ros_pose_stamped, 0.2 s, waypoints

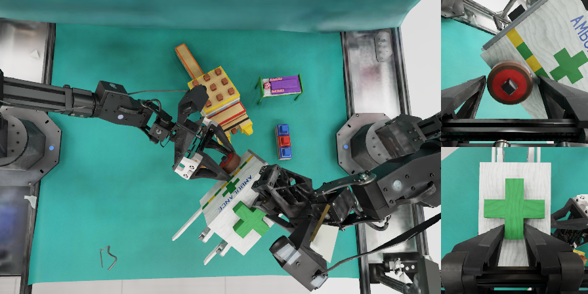R -156 -116 284, -9 49 -87, 59 73 35, 22. L -65 -59 190, -48 -86 -18, -74 28 62, 65. Camera -145 -12 826, 18 -5 -98, 0 -100 5
right_pose: {position: {x: -0.1561, y: -0.1158, z: 0.2844}, orientation: {x: -0.289, y: -0.922, z: -0.228, w: 0.119}}
right_gripper: {position: 0.0218}
left_pose: {position: {x: -0.0654, y: -0.0589, z: 0.1902}, orientation: {x: 0.588, y: -0.494, z: 0.124, w: 0.629}}
left_gripper: {position: 0.0646}

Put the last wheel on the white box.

right_pose: {position: {x: -0.1586, y: -0.1167, z: 0.2845}, orientation: {x: -0.290, y: -0.922, z: -0.226, w: 0.120}}
right_gripper: {position: 0.0000}
left_pose: {position: {x: -0.0654, y: -0.0568, z: 0.1921}, orientation: {x: 0.586, y: -0.493, z: 0.123, w: 0.631}}
left_gripper: {position: 0.0654}
